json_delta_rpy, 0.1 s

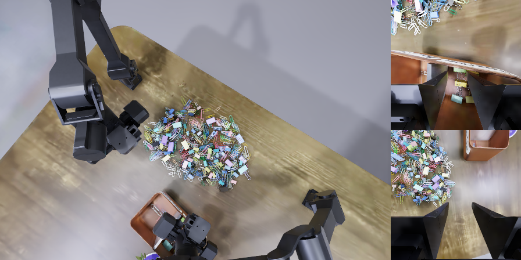R 191 -209 176, 14 21 -97, 98 -18 10, 46. L 306 72 62, -17 -21 -96, 0 98 -22, 35. Camera 152 7 772, -17 -11 -98, -57 82 0

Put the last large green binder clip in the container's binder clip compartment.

{"left": {"position": {"x": -0.4, "y": 0.3, "z": 4.2}, "rotation": {"roll": 0.2, "pitch": 0.1, "yaw": 0.0}, "grip": 0.42}}
